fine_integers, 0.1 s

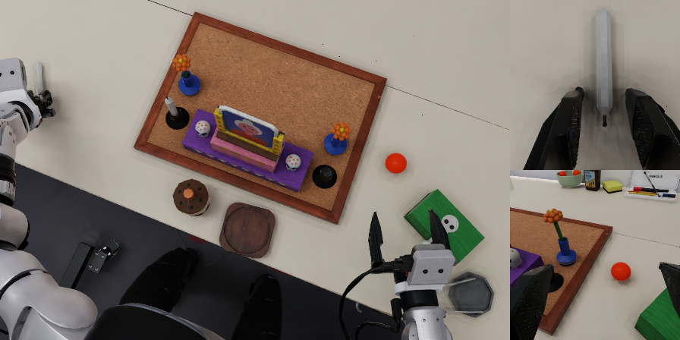R 309 -222 149, 89 40 -21, 41 -91 -1, 81. L 302 459 15, 55 33 -77, 52 -85 0, 32. Camera 147 -46 849, 21 8 -97, 37 -93 0
30916,-22176,14924,-22108,-4581,-17752,8084,30245,45878,1528,-26944,-7582,-9712,3159

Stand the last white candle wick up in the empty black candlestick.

30916,-22174,14925,-22112,-4572,-17752,8180,30276,45922,1543,-26945,-7584,-9706,2690
